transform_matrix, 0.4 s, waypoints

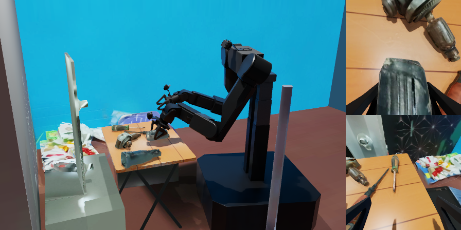R 436 -240 139, 93 -2 -37, -2 -100 1, 99. L 484 3 50, 57 3 -82, 23 -97 12, 66. Camera 591 1778 817, -11 -93 -34, -99 12 0
right matrix: 0.375 -0.016 0.927 0.436 0.006 -1.000 -0.020 -0.240 0.927 0.013 -0.375 0.139; gripper: 0.099
left matrix: 0.793 0.228 0.566 0.484 0.256 -0.966 0.031 0.003 0.554 0.120 -0.824 0.050; gripper: 0.066

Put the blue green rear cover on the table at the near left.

left matrix: 0.782 0.226 0.581 0.490 0.255 -0.967 0.033 0.002 0.569 0.122 -0.813 0.058; gripper: 0.025
